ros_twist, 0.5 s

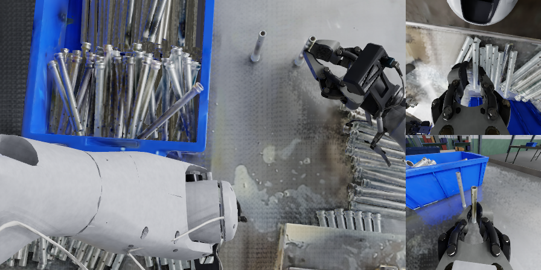R 538 -149 76, 53 85 -9, 85 -53 0, 10. L 232 5 17, -14 -3 -99, -16 99 0, 21. Camera 248 -5 968, 16 1 -99, 9 -100 0

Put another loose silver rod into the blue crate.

right_twist: {linear: {x: 0.000, y: 0.000, z: 0.000}, angular: {x: 0.00, y: 0.00, z: 0.00}}
right_gripper: {position: 0.000}
left_twist: {linear: {x: -0.001, y: 0.000, z: 0.001}, angular: {x: 0.00, y: 0.00, z: 0.00}}
left_gripper: {position: 0.000}
